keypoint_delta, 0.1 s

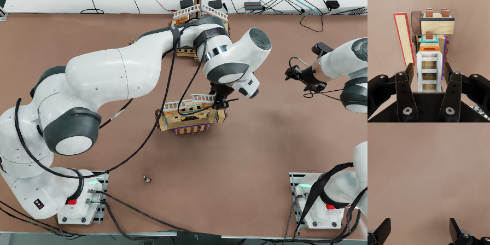R 473 843 463, -4 97 25, 85 17 -50, 88. L 109 792 364, -23 97 -3, 14 0 -99, 51. Camera 1044, -1 95 33, 100 1 0

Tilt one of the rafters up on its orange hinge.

L493493497497499500496499500
